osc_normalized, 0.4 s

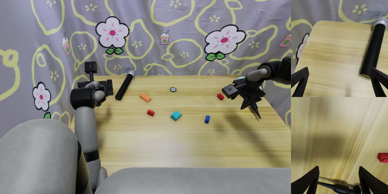R 482 -342 102, -1 0 -100, 96 28 -1, 57. L 554 274 127, 83 11 -55, 14 -99 0, 89. Base. Camera 64 60 568, 69 0 -72, 0 -100 0

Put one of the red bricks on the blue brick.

[0.000, 0.000, 0.000, 0.000, 0.000, 0.000, -0.27, 0.000, 0.000, 0.000, 0.000, 0.000, 0.000, -0.99, 0.121, 0.014, 0.000]
